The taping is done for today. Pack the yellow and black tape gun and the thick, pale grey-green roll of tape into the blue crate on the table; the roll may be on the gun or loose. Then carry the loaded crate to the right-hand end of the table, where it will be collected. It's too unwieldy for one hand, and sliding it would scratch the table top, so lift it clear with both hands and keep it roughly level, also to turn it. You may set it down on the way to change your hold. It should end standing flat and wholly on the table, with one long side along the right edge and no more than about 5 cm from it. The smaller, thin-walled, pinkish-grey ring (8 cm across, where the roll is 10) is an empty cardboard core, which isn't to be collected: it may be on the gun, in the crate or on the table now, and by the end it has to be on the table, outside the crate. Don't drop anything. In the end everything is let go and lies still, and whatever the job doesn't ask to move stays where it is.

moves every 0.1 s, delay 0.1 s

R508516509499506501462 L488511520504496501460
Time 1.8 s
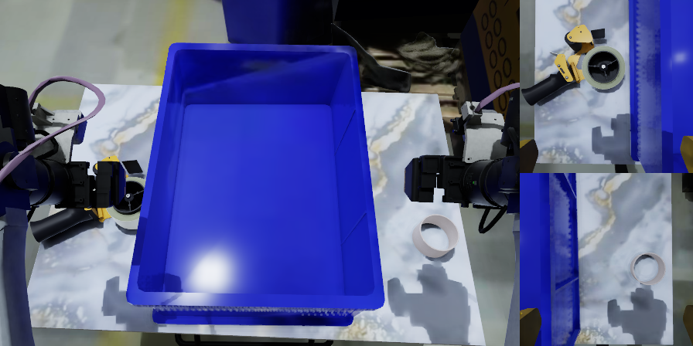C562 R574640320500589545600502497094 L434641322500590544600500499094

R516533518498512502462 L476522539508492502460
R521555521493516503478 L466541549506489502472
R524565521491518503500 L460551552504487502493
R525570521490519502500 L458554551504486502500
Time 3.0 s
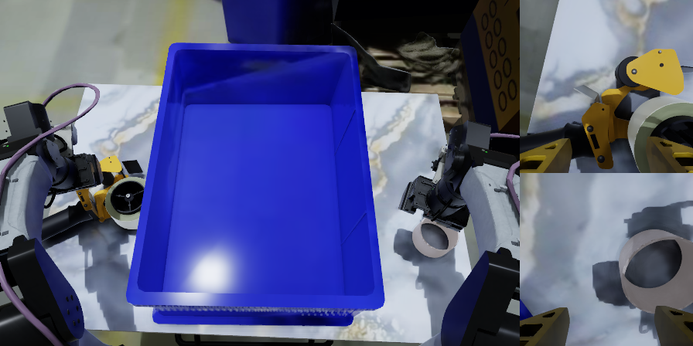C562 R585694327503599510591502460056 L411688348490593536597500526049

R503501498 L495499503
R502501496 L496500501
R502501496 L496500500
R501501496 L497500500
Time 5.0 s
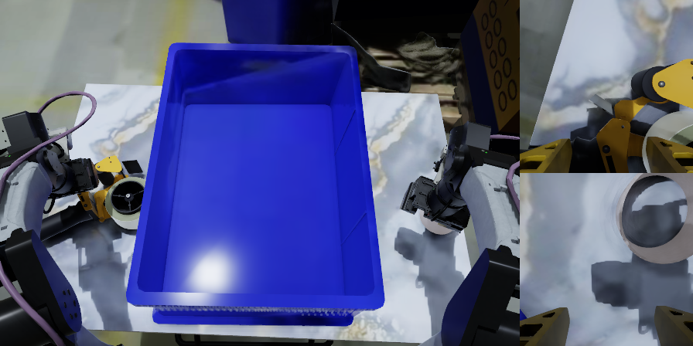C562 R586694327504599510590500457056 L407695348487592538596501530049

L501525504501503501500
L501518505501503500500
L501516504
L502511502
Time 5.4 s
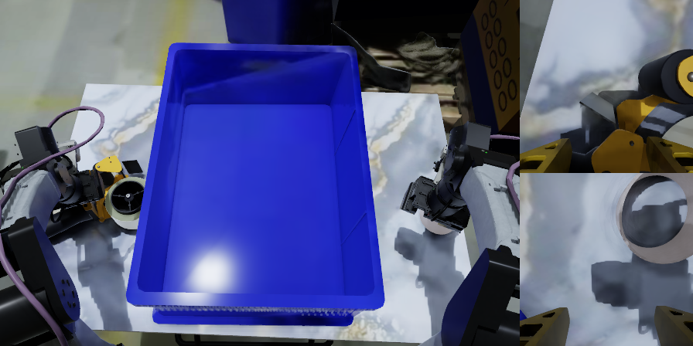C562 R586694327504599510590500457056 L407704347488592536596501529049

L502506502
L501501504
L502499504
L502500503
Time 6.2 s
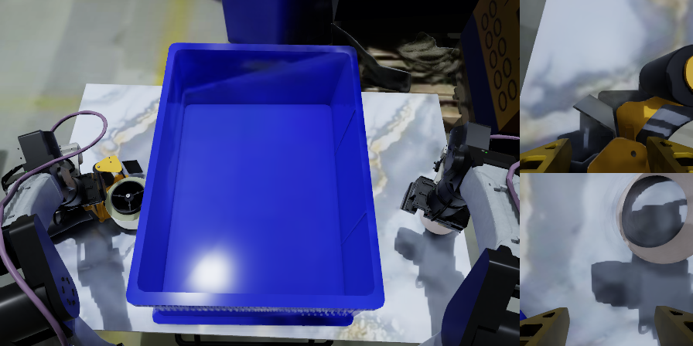C562 R586694327504599510590500457056 L407706348488592537596501528049

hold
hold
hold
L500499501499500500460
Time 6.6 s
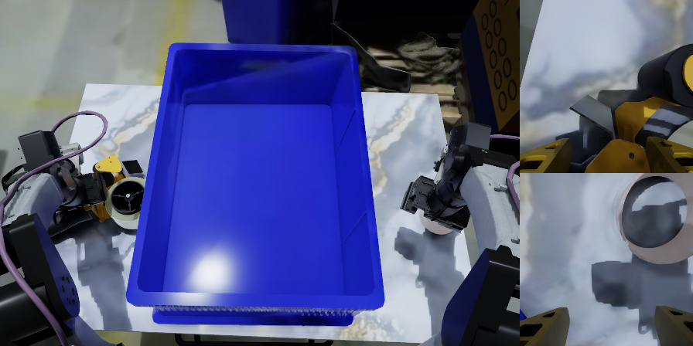C562 R586694327504599510590500457056 L407706348488592537596501527049

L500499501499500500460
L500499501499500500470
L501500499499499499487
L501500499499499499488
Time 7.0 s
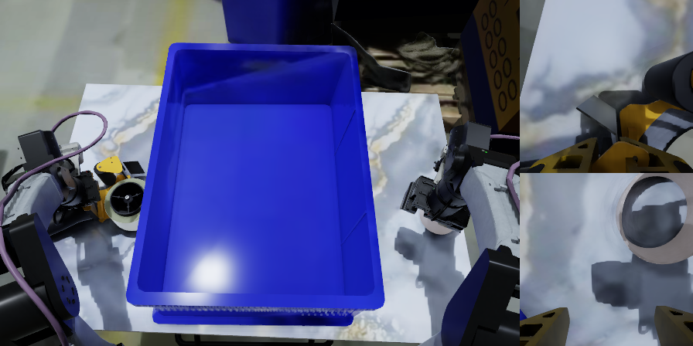C562 R586694327504599510590500457056 L407706348488592538596502527013

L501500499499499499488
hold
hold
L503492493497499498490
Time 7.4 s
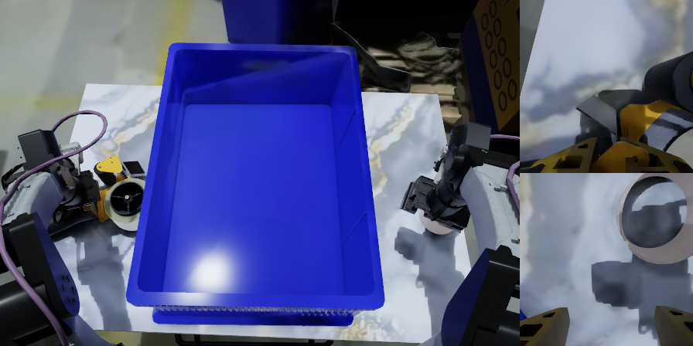C562 R586694327504599510590500457056 L407706348488592537596502527013

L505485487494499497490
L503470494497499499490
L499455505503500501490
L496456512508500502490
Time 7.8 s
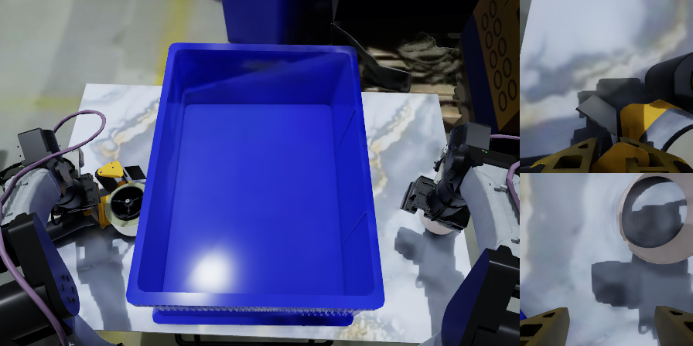C562 R586694327504599510590500457056 L408705344491595529596501527013

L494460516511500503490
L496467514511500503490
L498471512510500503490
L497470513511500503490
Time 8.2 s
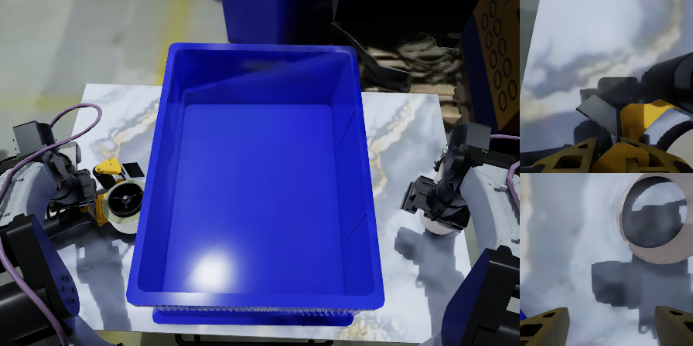C562 R586694327504599510590500457056 L408702344491596528596501527013

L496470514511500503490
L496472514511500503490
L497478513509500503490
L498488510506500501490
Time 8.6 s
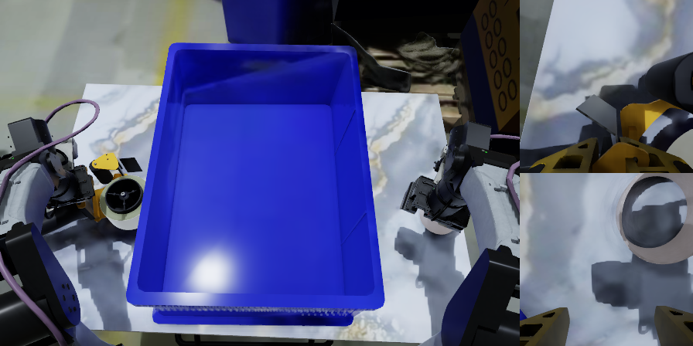C562 R586694327504599510590500457056 L407697346489594533596502527013

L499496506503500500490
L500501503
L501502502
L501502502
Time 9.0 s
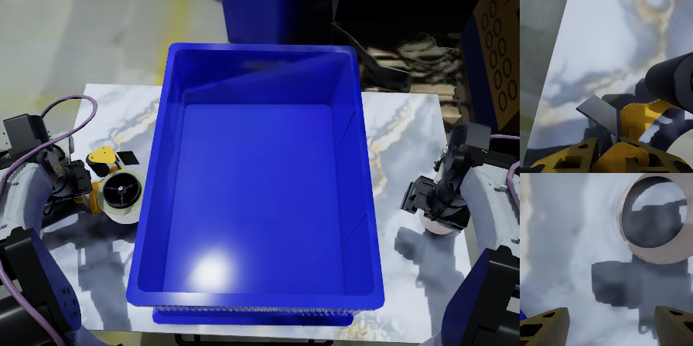C562 R586694327504599510590500457056 L407695347488592536596502527013

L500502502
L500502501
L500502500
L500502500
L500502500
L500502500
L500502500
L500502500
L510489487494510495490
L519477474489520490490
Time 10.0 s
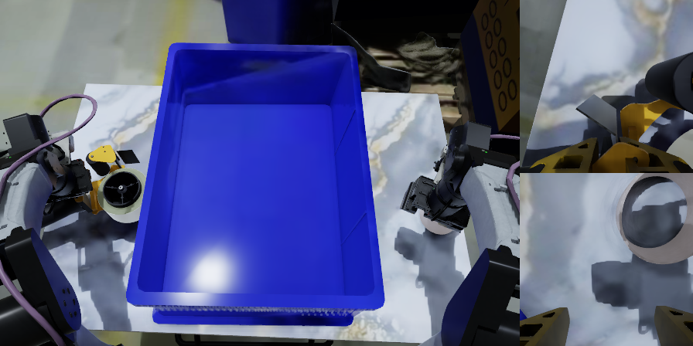C562 R586694327504599510590500457056 L407694348489592537596501527013

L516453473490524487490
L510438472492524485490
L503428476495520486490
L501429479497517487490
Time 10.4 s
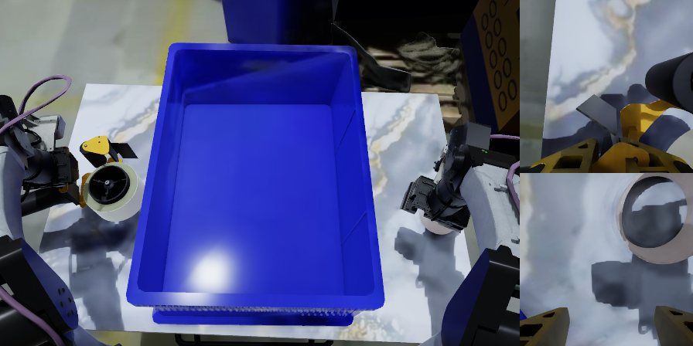C562 R586694327504599510590500457056 L407676347502593537599495509013

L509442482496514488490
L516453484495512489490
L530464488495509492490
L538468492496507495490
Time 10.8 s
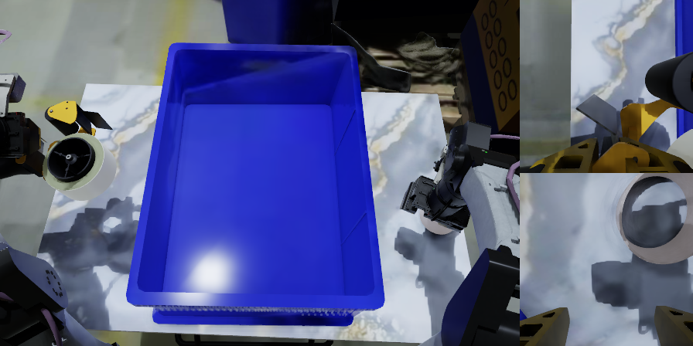C562 R586694327504599510590500457056 L403651348507589544600493499013

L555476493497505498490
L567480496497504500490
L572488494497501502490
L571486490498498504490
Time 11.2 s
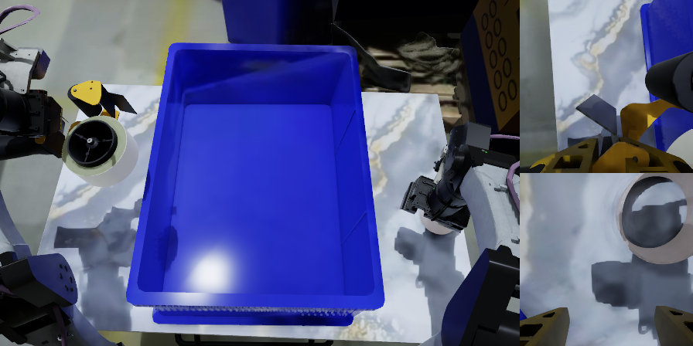C562 R586694327504599510590500457056 L419641352510588546599494489013

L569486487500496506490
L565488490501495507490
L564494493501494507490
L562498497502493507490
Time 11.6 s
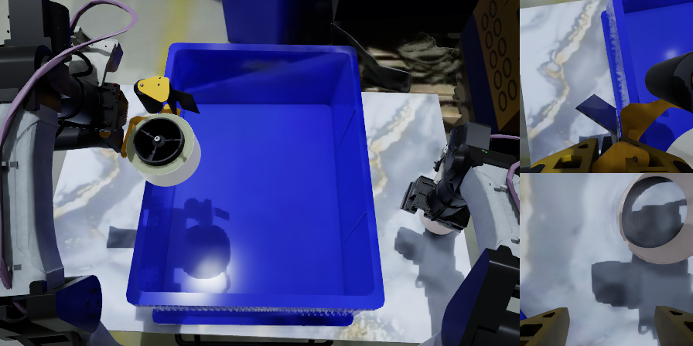C562 R586694327504599510590500457056 L447636351509588546599499483013

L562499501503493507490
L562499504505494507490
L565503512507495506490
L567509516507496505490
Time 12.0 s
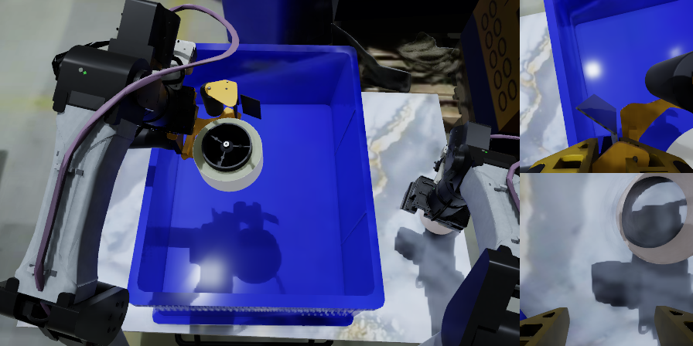C562 R586694327504599510590500457056 L473635349507587548598504480013

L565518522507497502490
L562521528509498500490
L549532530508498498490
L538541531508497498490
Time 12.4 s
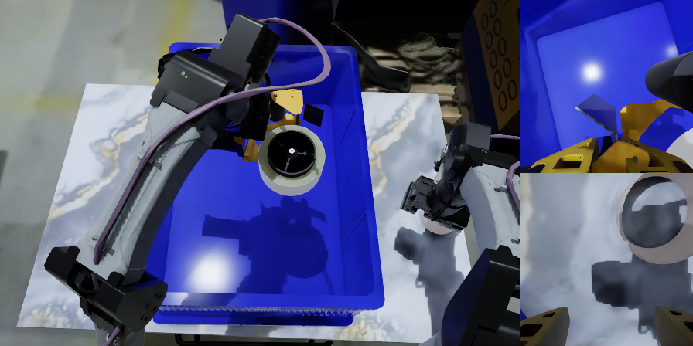C562 R586694327504599510590500457056 L497642352509587549596504474013

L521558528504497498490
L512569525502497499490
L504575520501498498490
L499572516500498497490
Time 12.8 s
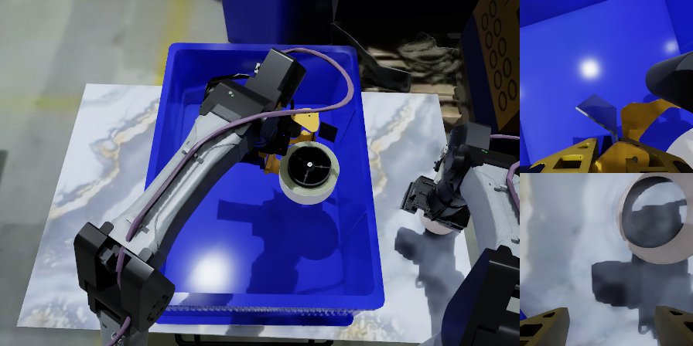C562 R586694327504599510590500457056 L505664356508589545596504474013

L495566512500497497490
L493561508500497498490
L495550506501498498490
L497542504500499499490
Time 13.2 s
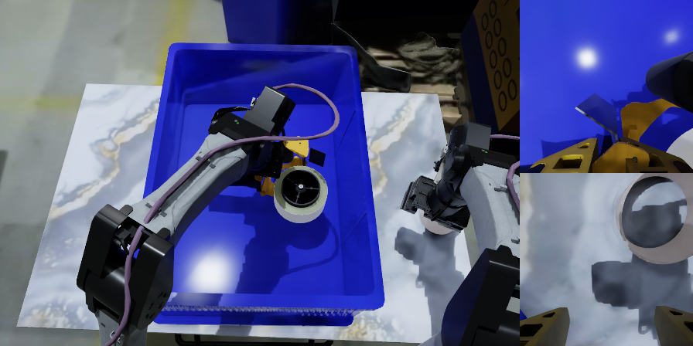C562 R586694327504599510590500457056 L503687356508592539597502475013

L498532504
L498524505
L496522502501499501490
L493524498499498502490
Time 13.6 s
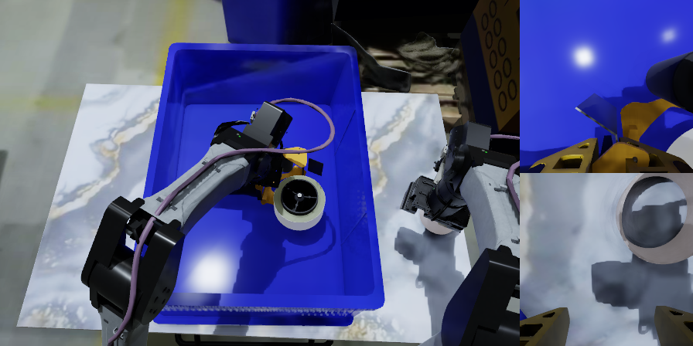C562 R586694327504599510590500457056 L503696356510592539597500475013

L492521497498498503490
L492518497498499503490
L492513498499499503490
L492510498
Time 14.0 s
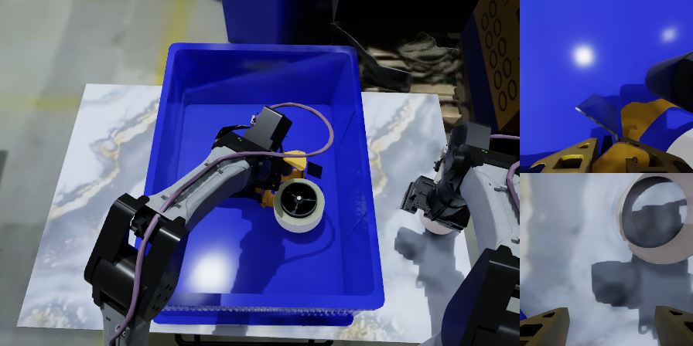C562 R586694327504599510590500457056 L503699356509592538597500475013

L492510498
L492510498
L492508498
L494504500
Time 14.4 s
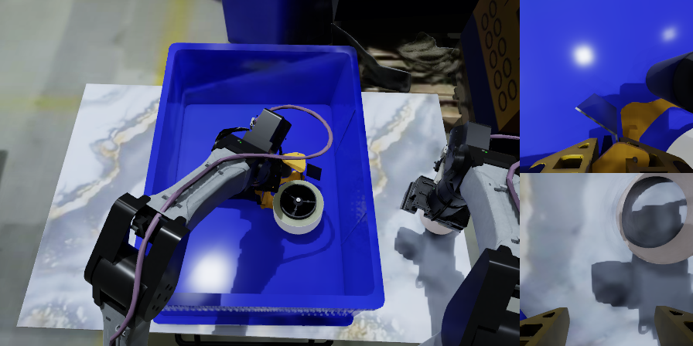C562 R586694327504599510590500457056 L503701355509592538597501475013

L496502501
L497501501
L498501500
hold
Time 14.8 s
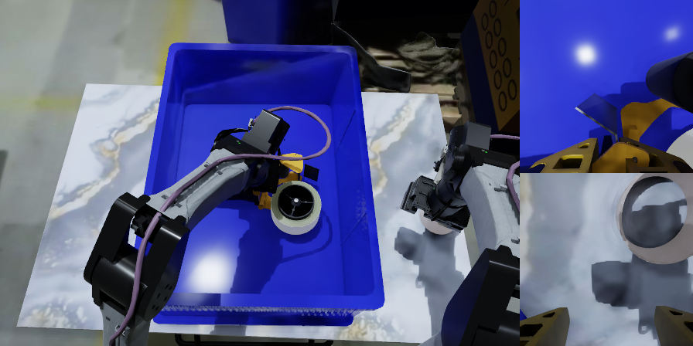C562 R586694327504599510590500457056 L502701355508592538597502476013

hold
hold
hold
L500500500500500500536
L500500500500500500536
